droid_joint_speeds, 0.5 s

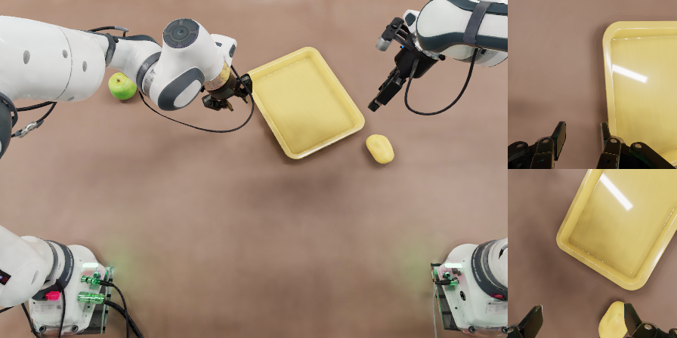R joints 23 -6 -2 -138 32 125 -54, 396 -271 212, -20 37 -90, 79 -48 -38, 84. L joints -30 16 -15 -127 3 159 -67, 439 82 130, 12 -26 -96, 36 -89 29, 39. Camera -94 17 1029, 35 2 -94, 0 -100 -2

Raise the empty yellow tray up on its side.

[0.00, 0.06, -0.01, 0.11, 0.05, -0.11, -0.12, 0.00, -0.16, 0.15, 0.08, 0.09, 0.07, 0.10, -0.22, 0.53]
